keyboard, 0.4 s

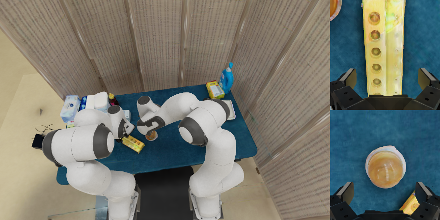R -138 1108 601, 0 100 0, 3 0 -100, 85. L -300 1120 550, 0 100 0, -52 -1 -85, 85. Camera 1209, -2 83 56, 100 3 0

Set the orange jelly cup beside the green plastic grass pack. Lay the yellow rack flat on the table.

R> d6 f32 s1 L> d4 f35
